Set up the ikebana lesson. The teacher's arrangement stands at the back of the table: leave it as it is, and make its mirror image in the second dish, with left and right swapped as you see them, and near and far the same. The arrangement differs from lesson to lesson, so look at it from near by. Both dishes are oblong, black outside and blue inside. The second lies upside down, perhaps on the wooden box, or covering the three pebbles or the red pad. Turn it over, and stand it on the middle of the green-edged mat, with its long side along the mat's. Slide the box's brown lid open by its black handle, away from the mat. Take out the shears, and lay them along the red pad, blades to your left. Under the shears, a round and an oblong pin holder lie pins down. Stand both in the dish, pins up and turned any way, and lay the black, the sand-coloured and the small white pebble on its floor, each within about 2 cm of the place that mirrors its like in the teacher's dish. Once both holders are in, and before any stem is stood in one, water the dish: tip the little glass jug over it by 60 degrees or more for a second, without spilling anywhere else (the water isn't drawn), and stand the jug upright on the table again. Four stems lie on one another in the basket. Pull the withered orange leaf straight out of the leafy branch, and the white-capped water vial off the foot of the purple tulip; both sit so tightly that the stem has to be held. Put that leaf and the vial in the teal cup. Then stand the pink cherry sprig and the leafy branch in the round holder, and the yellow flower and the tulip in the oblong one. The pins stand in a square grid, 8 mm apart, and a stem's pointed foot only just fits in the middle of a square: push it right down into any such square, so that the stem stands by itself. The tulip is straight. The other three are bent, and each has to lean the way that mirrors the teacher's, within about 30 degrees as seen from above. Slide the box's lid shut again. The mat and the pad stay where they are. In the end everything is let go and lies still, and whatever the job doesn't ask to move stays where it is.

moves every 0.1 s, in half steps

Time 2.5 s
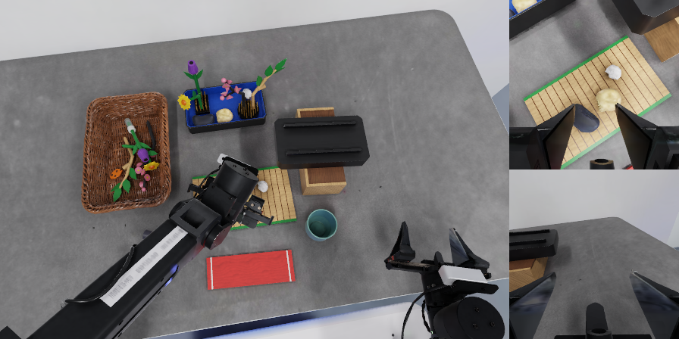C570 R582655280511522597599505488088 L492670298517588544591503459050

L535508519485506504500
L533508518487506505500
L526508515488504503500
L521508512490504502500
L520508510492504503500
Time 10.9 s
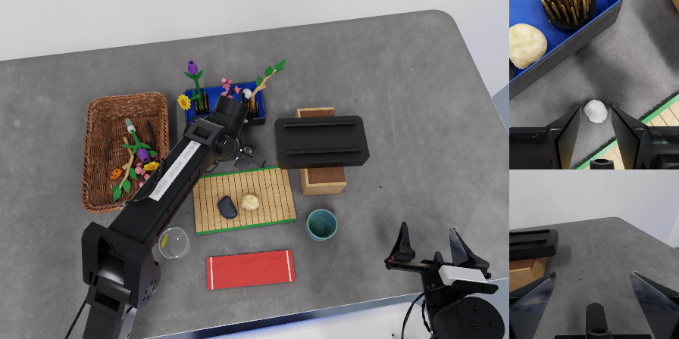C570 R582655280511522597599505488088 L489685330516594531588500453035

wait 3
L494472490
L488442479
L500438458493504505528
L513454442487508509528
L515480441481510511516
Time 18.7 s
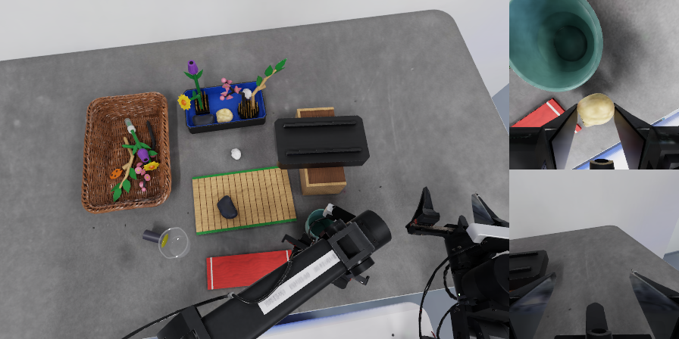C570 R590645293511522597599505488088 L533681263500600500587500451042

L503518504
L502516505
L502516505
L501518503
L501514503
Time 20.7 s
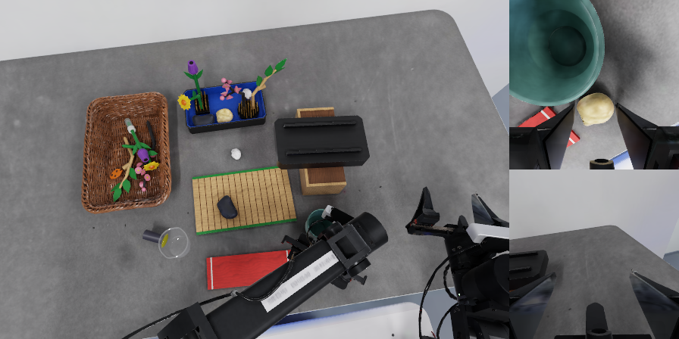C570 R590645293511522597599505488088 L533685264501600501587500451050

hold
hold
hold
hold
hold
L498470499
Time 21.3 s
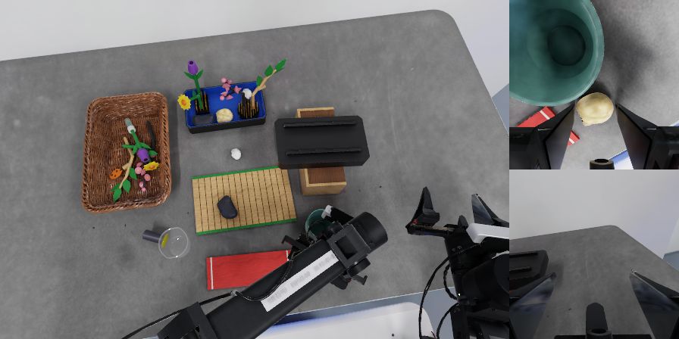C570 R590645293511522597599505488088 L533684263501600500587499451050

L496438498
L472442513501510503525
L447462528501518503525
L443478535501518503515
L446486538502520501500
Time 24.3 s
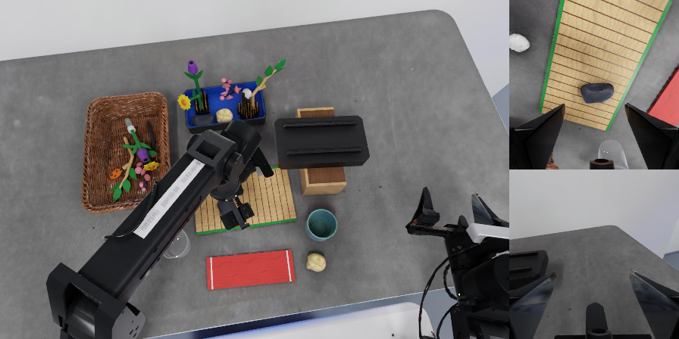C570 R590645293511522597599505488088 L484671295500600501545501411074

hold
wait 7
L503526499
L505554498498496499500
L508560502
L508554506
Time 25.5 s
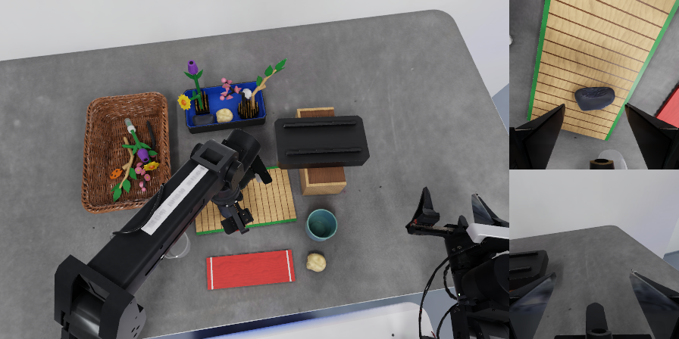C570 R590645293511522597599505488088 L484679294499600499546500411074

L506540505
L506532505
L505520504
L504510502
L504506502500500500460
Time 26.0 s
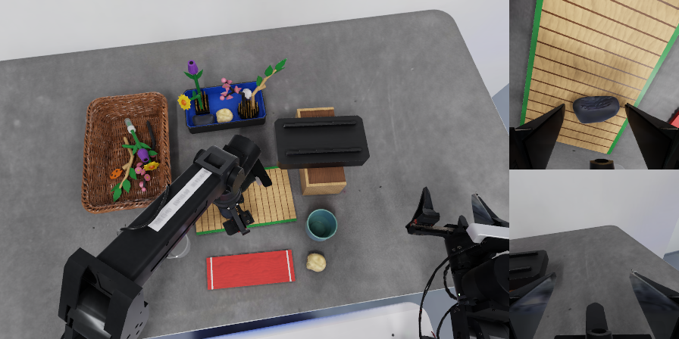C570 R590645293511522597599505488088 L484684295499600500546500411068

L504504502500500500460
L502504501500500500460
L502504501500500500460
L502504501500500500460
L502504501500500500460
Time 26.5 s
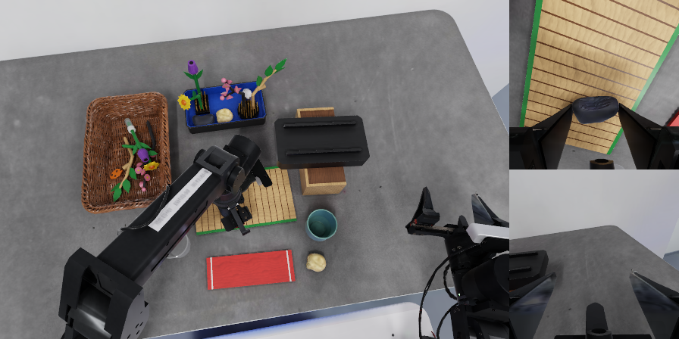C570 R590645293511522597599505488088 L484684295499600500546500411055

L502490501
L502478501
L498452499
L497432496
L495448496
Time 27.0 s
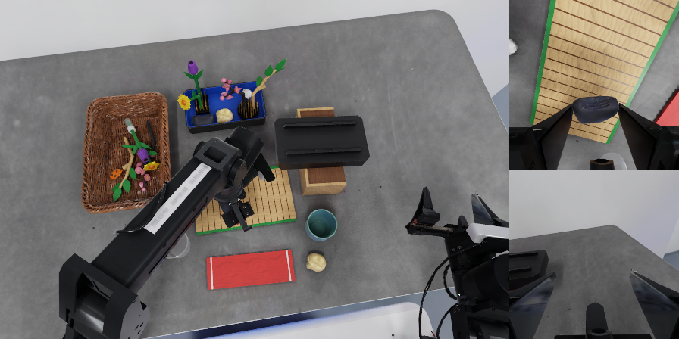C570 R590645293511522597599505488088 L485677295500600501545501411055

L496476494
L496494494
L497494496
L497494496
L497494496
L498496499
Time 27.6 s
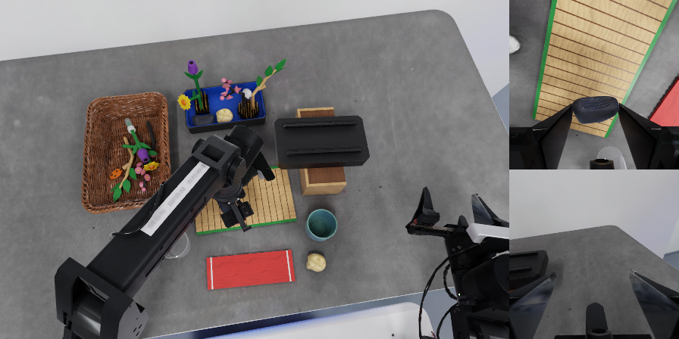C570 R590645293511522597599505488088 L485675295499600500545500411055

L498496499
hold
hold
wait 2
R489500508495504506500 L493494472500496500490
R480502515489510514500 L485486444500494500490
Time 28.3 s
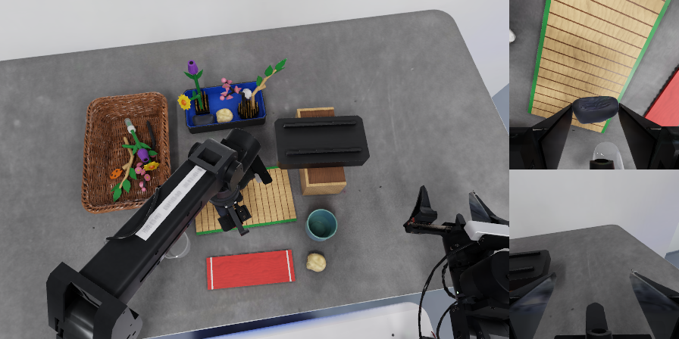C570 R588644295511524596599506488088 L483674291499600499547500412055

R481504517484516519500 L486482433501492498490
R491508509489514514500 L495488460504494497490
R489508510489514514500 L492492461504494497490
R482506514485516517500 L483490447503492499490
R481504517484518519500 L480486435501490498490
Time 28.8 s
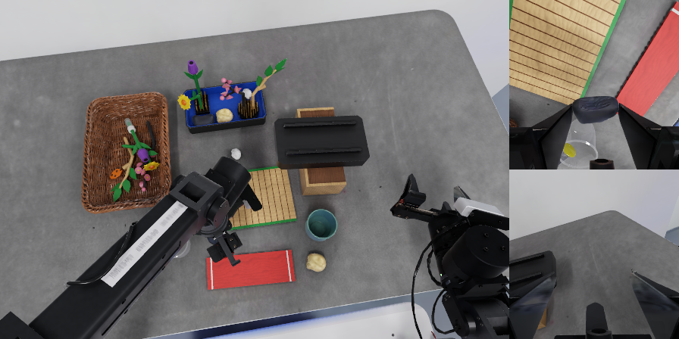C570 R583644299516536592596516477088 L479671276499600499552500414055

R491506509489514513500 L491490463503494499490
R489508508489514514500 L484496464503492499490
R482506514487516518500 L472498451503490499490
R477506516484518519500 L463494438500488500490
R489508508489514513500 L481494466503492499490
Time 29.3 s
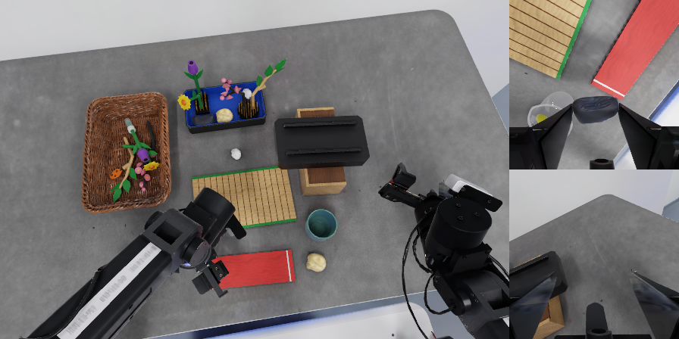C570 R578645302519547586591525466088 L473669263499600499558500418055

R490508506489514513500 L477498469503490499490
R483506512486514515500 L465502458503488499490
R477504516484516519500 L452502448500486500490
R488508506489514513500 L471500468502490501490
R488508507487516514500 L465512485503488499490
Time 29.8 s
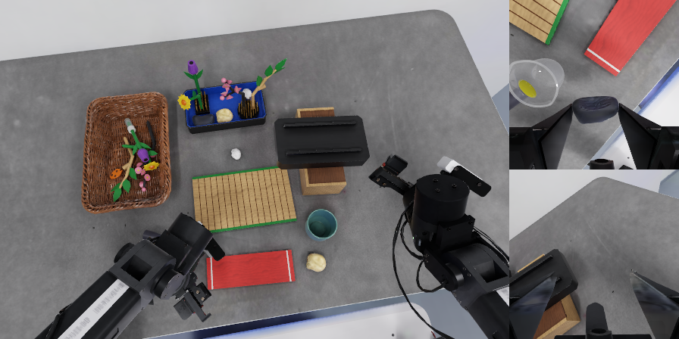C570 R573645305520558579584532455088 L464669254500600499565500424055

R480506515482518518500 L446524492503484499490
R480506515485516517500 L447522494502486501490
R480512510482518518500 L457532510503490499490
R473508514481520522500 L460546523504492500490
R476508513482516518500 L465544526504494500490
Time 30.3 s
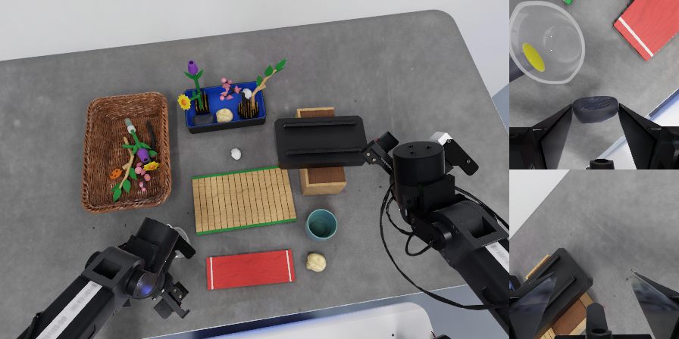C570 R567645310520570568572537441088 L453678253500600498574499433055

R472512513479518521500 L484546519
R465512517476520526500 L497556512
R460512518474522530500 L501538507
R463512518473524529500 L500512509
R461514517471524528500 L500504509
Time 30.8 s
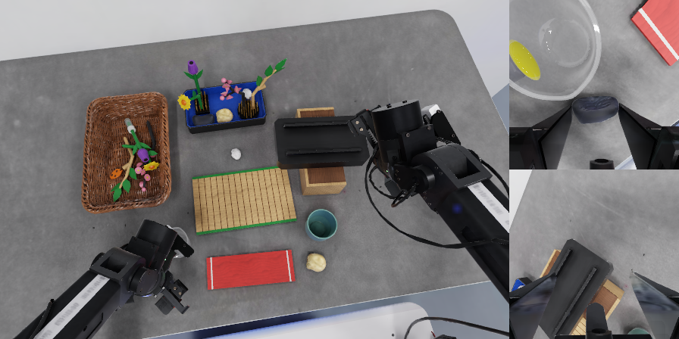C570 R558645317512584553553539425088 L451685254500600499574499433055

R462514515471524528500 L499504506
R462514515471524528500 L499504506
R464514516471524528500 L499504506
R464514516469524527500 L500504504
R462514515469524527500 L500504504
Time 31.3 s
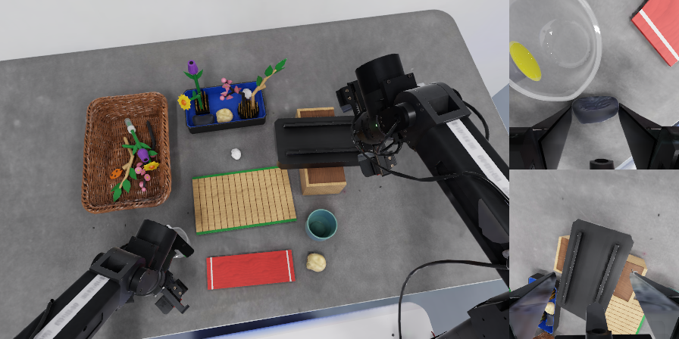C570 R547645324498594534529533410088 L451685254500600499574499433055

R479514503477516516500 L500504504
R482514500480516513500 L500504504
R481512507480516513500 L500504504
R479514507480516515500 L500504504
R490516497483510507500 L500504504
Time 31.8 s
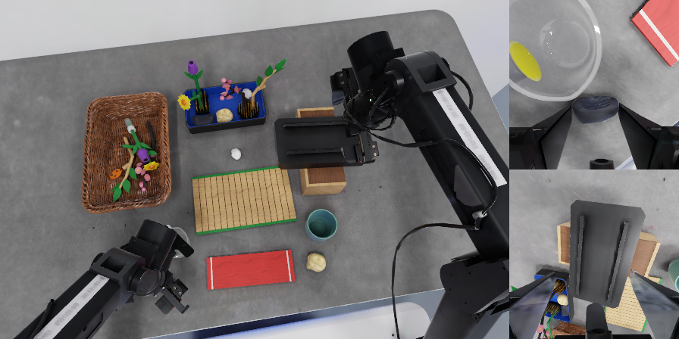C570 R542645327488596523515525404088 L451685254500600499574500433055

R493512497486508506500 L500504504
R493512501486508506500 L500504504
R491514500486508506500 L500504504
R492516498486508506500 L500504504
R491514500486508506500 L500504504
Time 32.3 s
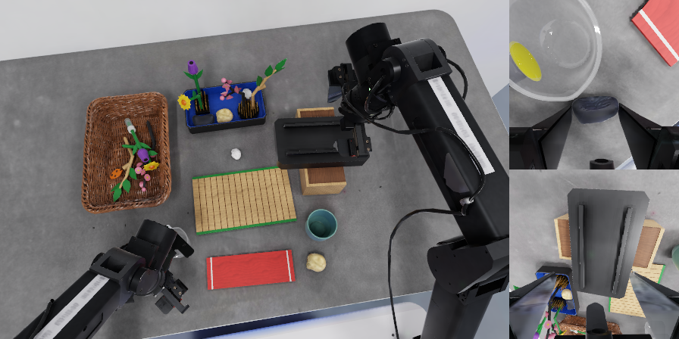C570 R538645329482597518508520402088 L451685254500600499574500433055

R490514502486510506500 L500504504
R495514497488506503500 L500504504
R502514492491504500500 L500504504
R504514491492502498500 L500504504
R505514494494502499500 L500504504
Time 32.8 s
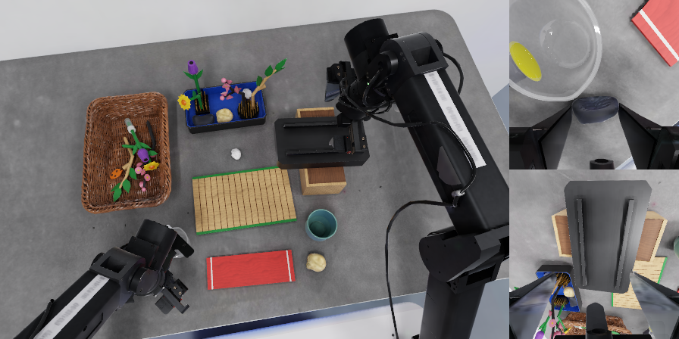C570 R537645330479597516505517402088 L451685254500600499574500433055

R504512495495502497500 L500504504
R504512495495502497500 L500504504
R504510495 L500504504
R504506497 L500504504
R503504499 L500504504
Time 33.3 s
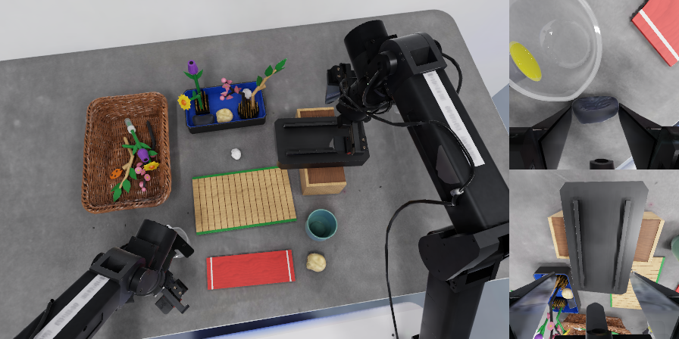C570 R537646329479597514504515401088 L451685254500600499574500433055

R503504499 L500504504
L500504504
L500504504
L500504504
L500504504
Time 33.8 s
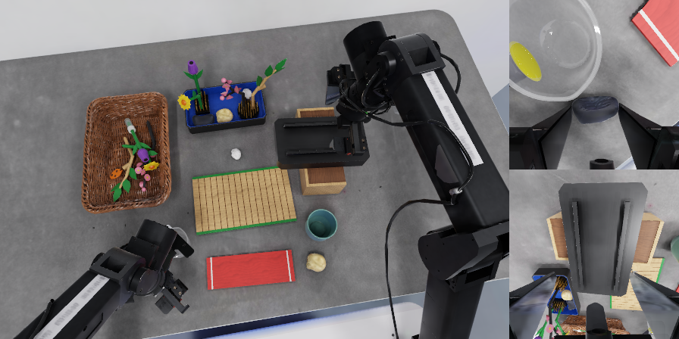C570 R538647329480597513504514401088 L451685254500600499574500433055

R498524495491500496500 L500504504502500501514
R497548492482498491500 L500504504502500501507
R495558491481498493500 L500504504502500501505
R493552492487498496500
R495534497491500496500 L498480499
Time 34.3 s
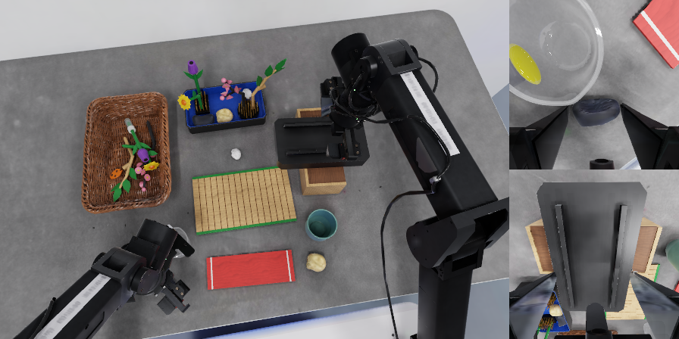C570 R537656328484599504505504400088 L452686255500600500574500433063

R493528501491500496500 L500462500
R496516500495500497500 L498448499
R497506496 L498446495
R499502497498500499460 L496466494
R498500499500500500460 L497486492
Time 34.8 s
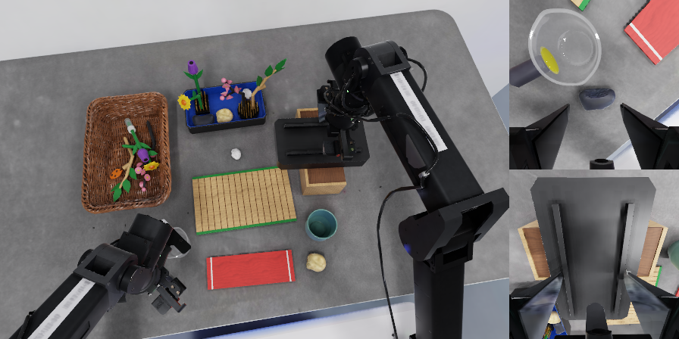C570 R537659328486599500505501400073 L451676256500600501574501433063

R499500497500500500460 L498498495
R496500498500500500460
R496500498498500499460
R498500499497500501460
hold
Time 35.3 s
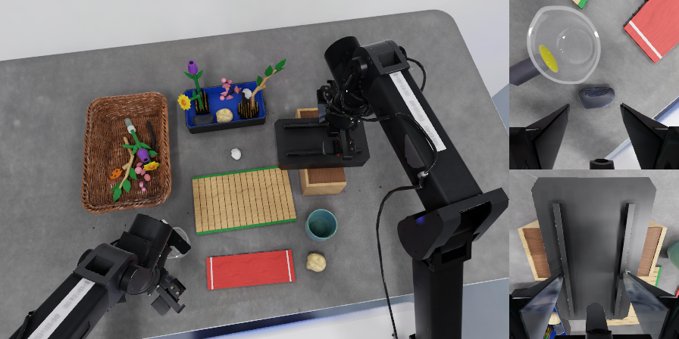C570 R537659328487599500505501400072 L451676255500600501574501433063

hold
hold
hold
R498492499504498502490
R498484499505498503490
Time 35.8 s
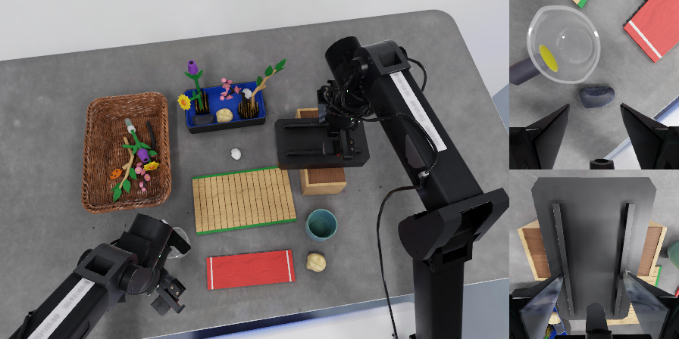C570 R537659328486599500504501400072 L451676255500600500574501433063

R498468499509500504490
R499456502512500503490
R498460504512500503490
R498468504508500502490
R498472504507500503490
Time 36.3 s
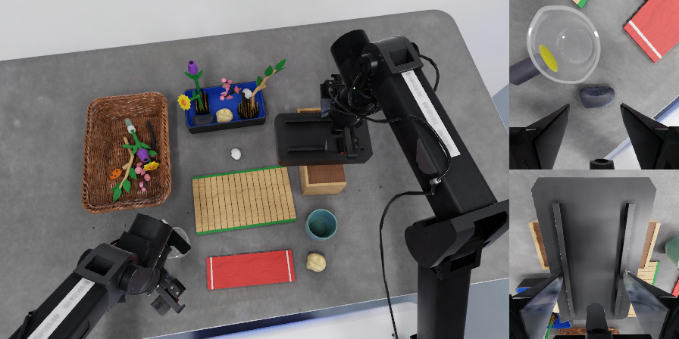C570 R537653328484599505504506400072 L451676255500600500574501433063

R499472502507500503490
R499474502505500503490
R501474503506500501490
R501476503506500501490
R499478502505500503490
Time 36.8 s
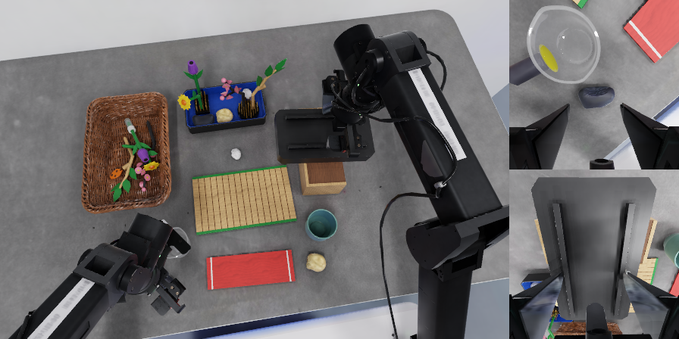C570 R537649328483598507504507400072 L451676255500600500574501433063

R498480504505500503490
R500484504506500501490
R500488504
R500488504
R498490504
R498490504
